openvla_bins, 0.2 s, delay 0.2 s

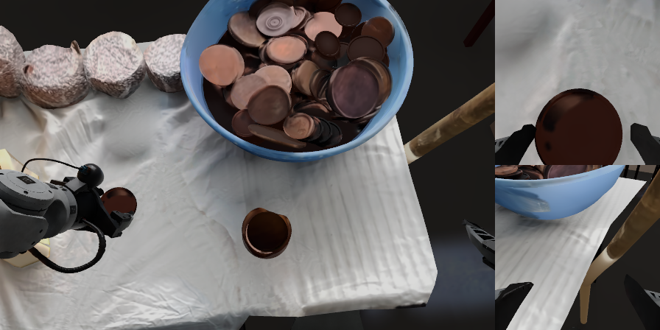R 374 72 678, -41 -39 82, 86 -45 22, 82. L -253 73 824, 24 4 97, 82 53 -22, 81. Camera 812, 0 -39 -92

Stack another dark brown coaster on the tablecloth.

128 128 128 128 128 128 255 139 125 110 128 128 128 255
